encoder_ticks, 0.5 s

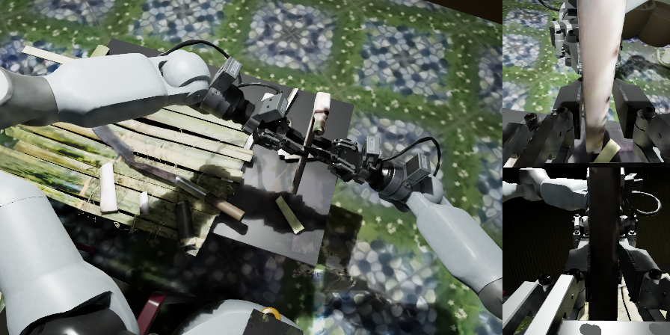R joints -4 58 -58 64 96 23 -75, 470 67 238, -12 93 35, 96 20 -21, 25. L joints 133 35 -78 -94 -88 -5 51, 465 72 219, 1 -91 -41, -97 -11 21, 27. Camera 109 46 914, 36 15 -92, 39 -92 0
2001,2706,1389,2781,3136,2308,1198,25,3561,2449,1164,984,1051,1996,2623,27

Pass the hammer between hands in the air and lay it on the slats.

2003,2705,1390,2783,3135,2305,1199,50,3561,2449,1165,983,1054,1995,2622,0
